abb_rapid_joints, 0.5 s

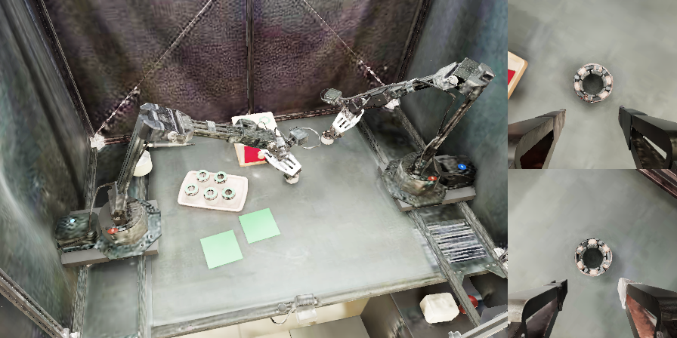R joints -53 -10 52 1 24 -2, 250 -280 70, 31 23 -92, 61 -79 1, 52. L joints 9 27 1 12 42 -29, 104 -51 63, 19 -33 -93, -87 -49 0, 52. Camera -703 218 1040, 65 -13 -75, -20 -98 0
T_ROB_R: MoveAbsJ [-53.2,-9.5,51.5,0.9,24.0,-1.5], vmax, fine, tool0;
T_ROB_R: g_MoveTo 51.9;
T_ROB_L: MoveAbsJ [9.0,27.2,0.7,11.8,41.7,-28.7], vmax, fine, tool0;
T_ROB_L: g_MoveTo 52.1;

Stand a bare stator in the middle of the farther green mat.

T_ROB_R: MoveAbsJ [-53.7,-8.2,51.6,1.4,23.6,-1.8], vmax, fine, tool0;
T_ROB_R: g_MoveTo 53.0;
T_ROB_L: MoveAbsJ [9.0,27.1,0.8,11.8,41.7,-28.6], vmax, fine, tool0;
T_ROB_L: g_MoveTo 53.0;
